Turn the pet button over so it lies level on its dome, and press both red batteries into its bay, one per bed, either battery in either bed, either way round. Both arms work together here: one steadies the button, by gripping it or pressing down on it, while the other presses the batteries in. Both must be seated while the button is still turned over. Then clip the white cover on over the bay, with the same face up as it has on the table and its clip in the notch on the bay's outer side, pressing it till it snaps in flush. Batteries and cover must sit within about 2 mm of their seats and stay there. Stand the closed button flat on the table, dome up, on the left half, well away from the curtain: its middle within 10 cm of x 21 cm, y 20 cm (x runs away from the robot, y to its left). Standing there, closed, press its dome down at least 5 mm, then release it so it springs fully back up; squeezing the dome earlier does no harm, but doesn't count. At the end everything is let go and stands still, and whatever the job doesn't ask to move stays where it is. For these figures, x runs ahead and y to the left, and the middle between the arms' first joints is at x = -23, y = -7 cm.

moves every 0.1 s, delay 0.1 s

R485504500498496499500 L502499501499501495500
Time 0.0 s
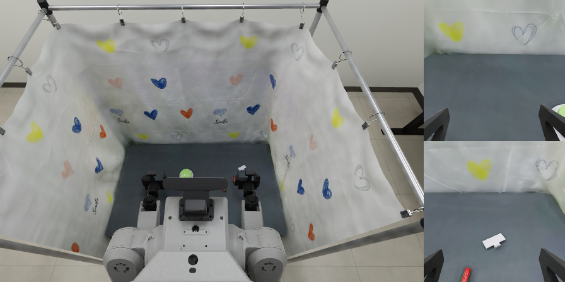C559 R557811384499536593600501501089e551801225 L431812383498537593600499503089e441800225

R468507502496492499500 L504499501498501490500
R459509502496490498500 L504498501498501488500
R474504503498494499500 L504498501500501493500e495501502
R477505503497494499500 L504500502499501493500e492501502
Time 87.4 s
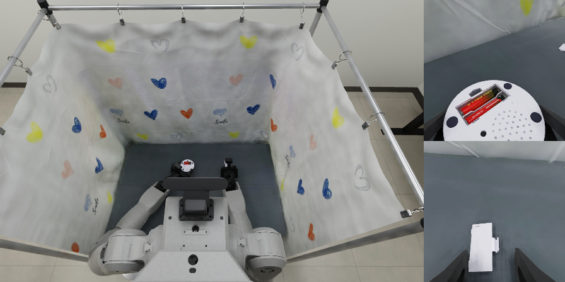C559 R535845410501556583600495502043e552810258 L472840407561525575578497437085e391798273

R500503508
R499502508
R497503506500499500500
R496504506
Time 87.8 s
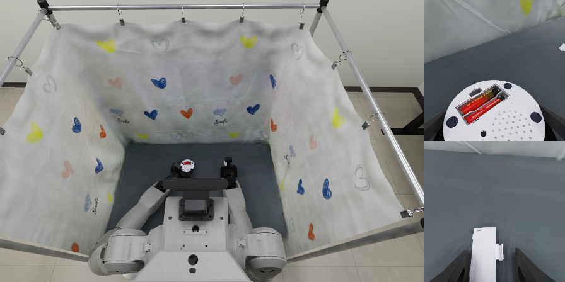C559 R535845413501556583600495502043e552810260 L472840407561525575578497437085e391798273

R496504503
R497504501
R498503499
R498503499499499501480
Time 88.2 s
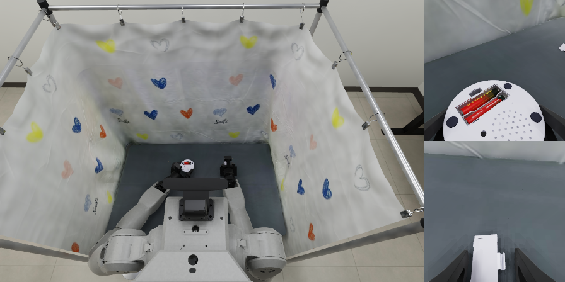C559 R534845414501555584600495503043e551810261 L472840407561525575578497437085e391798273

R498504499499499501480
R499503499499500500489
R500503499499500500495
R500502499499500500495
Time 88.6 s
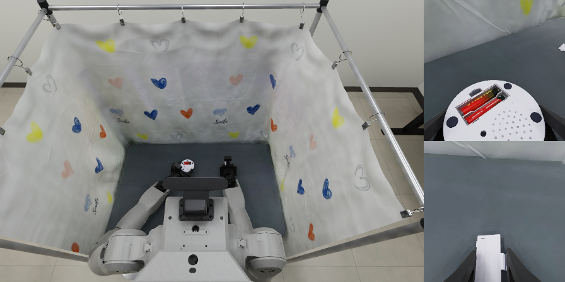C559 R533845414499555583600496504028e551810262 L472840407561525575578497437085e391798273

R500503499499500500495
R500502499499500500505
R500502499
hold
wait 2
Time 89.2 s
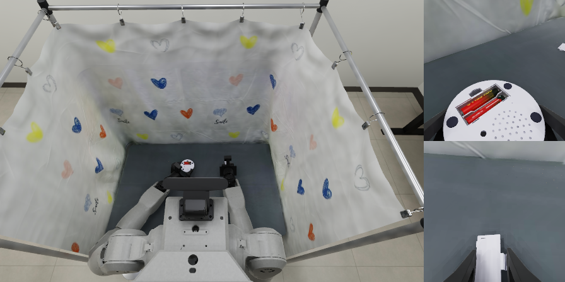C559 R534845415499555583600496504028e552810262 L472840407561525575578497437085e391798273

hold
R502482499
R504464498
R493458500501495500500
R484462503502491501500
R476478502500486502500
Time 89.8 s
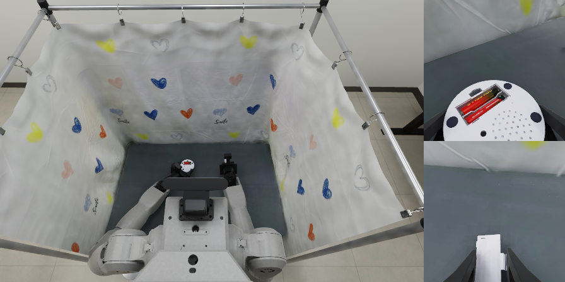C559 R529835412492558581599497512028e556810263 L472840407561525575578497437085e391798273

R470487502500483502500
R470490503500481502500
R473491503500482502500
R474491503500482501500
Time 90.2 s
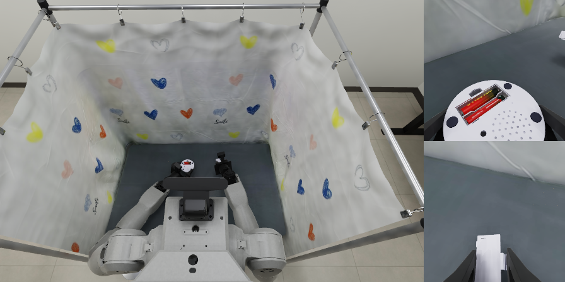C559 R517833412471559575594502535028e564809268 L472840407561525575578497437085e391798273

R473491502499482502500
R473490503499481502500
R475489505501482502500
R477489505501482502500
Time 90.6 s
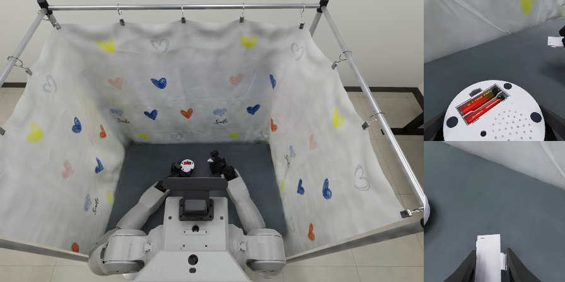C559 R505832411450560562581506558028e573807277 L472840407561525575578497437085e391798273

R477491504500482502500
R478491504500482502500
R480489505500482502500
R481489505500482502500e518486538
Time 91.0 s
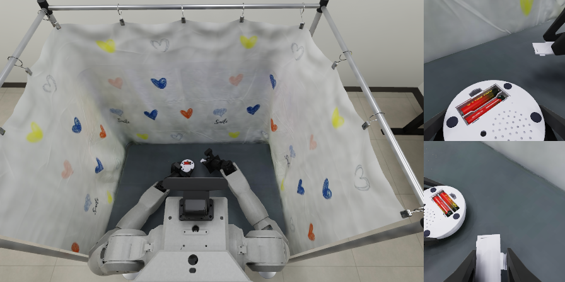C559 R494831410433560545562512577028e580803290 L472840407561525575578497437085e391798273

R481490506500482502500
R482489506500482502500
R483489506500482503500
R479489505501481503500
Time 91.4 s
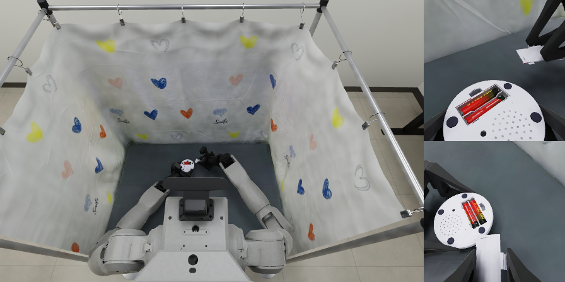C559 R485829409421557520536517592028e584798305 L472840407561525575578497437085e391798273

R478490504500481503500
R477489505500482503500
R478489506501482503500
R476489504501481503500
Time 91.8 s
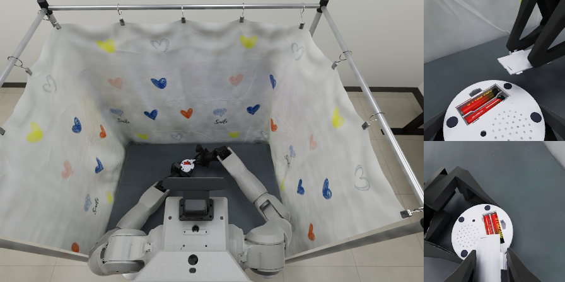C559 R477828409416554497510521597028e581793319 L472840407561525575578497437085e391798273

R477490503500482502500
R485491505501489501500
R492497504502496501500
R496504500
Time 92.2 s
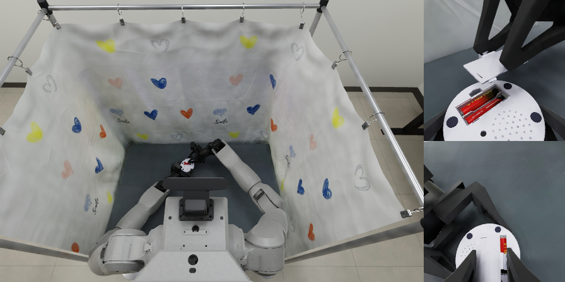C559 R471825411416553487497520598028e576790326 L472840407562525575578497437085e391798273

R500511498
R499512497
R498508497
R498506498
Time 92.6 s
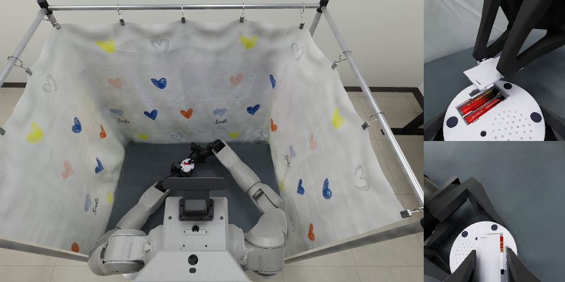C559 R473830411416553487498521598028e576790326 L472840407562525575578497437085e391798273

R497506498
R497506498
R497503498
R497501498
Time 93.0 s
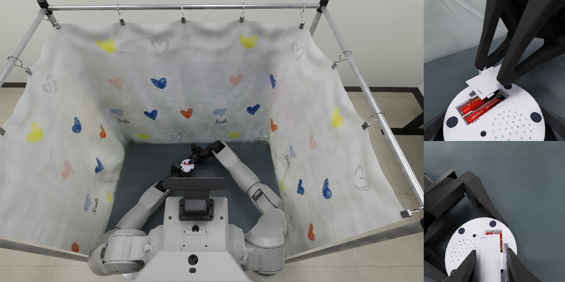C559 R473832411416553487498521598028e575790326 L472840407562525575578497437085e391798273

R498499498
R498499498
R498499498
R498499498
R498499499
R498499499
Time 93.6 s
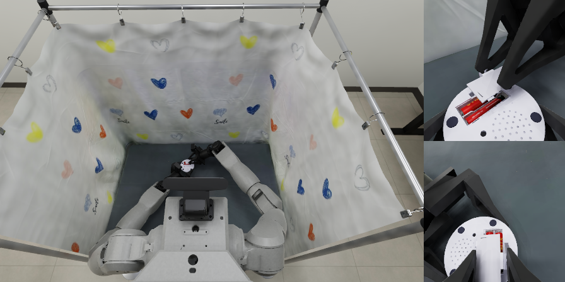C559 R473832410416553487497520598028e575790326 L472840407562525575578497437085e391798273

R499499499
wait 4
R496503500
R493505500
R491506500
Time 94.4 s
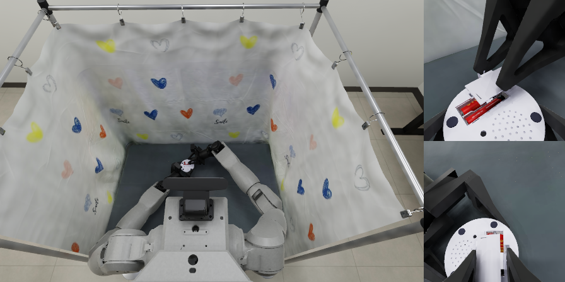C559 R471833410416553487497520598028e574791326 L472840407562525575578497437085e391798273

R493506500500501500500
R496505502
R499505501
R500506501
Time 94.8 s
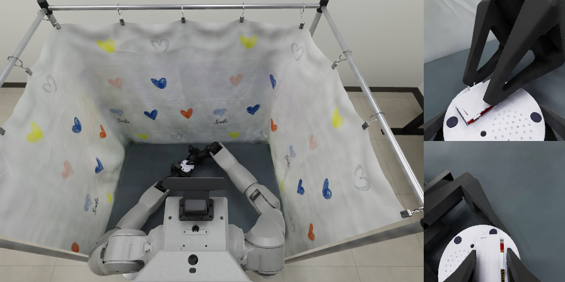C559 R469835410416553487497519598028e572791326 L472840407562525575578497437085e391798273

R501506501
R501507500
R500505500
R501504500
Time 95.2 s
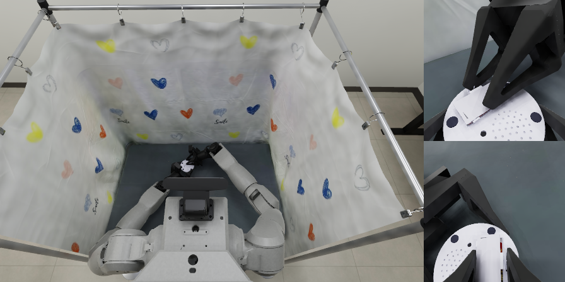C559 R469835410416552487497519598028e572791326 L472840407561525575578497437085e391798273

R501503500
R501504500
R501503500
R502503500
R501503500
R501503500
R501503500
R501502500
R501502500
R501502500
R501502500
R501502500
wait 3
R503500501
R505499503
R505498503
R503498502
R502498502
